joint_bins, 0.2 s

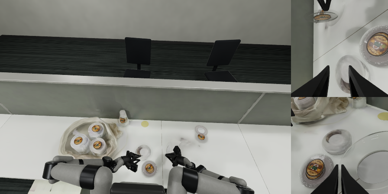R joints -25 92 -69 -120 50 -25 -26, 322 -169 153, 42 82 -39, 84 -52 -18, 4. L joints -51 69 -96 -124 -21 -6 8, 286 30 167, 37 -81 -47, -66 13 -74, 28. Camera -101 -22 1197, 69 3 -72, 6 -100 2

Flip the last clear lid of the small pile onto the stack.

122 123 128 114 177 152 129 0 143 141 145 121 165 116 128 84
